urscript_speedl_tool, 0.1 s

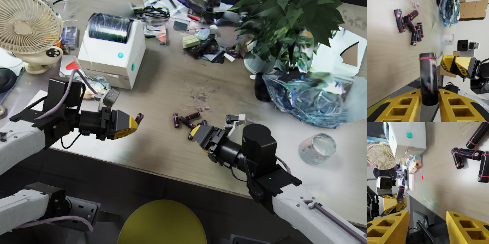R 79 565 225, -71 43 56, 43 89 -13, 40. L -104 557 245, 92 39 8, 39 -92 0, 17. Camera 698, 6 90 43, 100 -7 0

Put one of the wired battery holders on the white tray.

speedl(in_tool([-0.022, 0.012, 0.018, -0.45, 0.15, -0.24]), a=5) # right
rq_move(146) # right
speedl(in_tool([0.026, -0.074, -0.123, 0.39, 0.09, 0.24]), a=5) # left
rq_move(245) # left
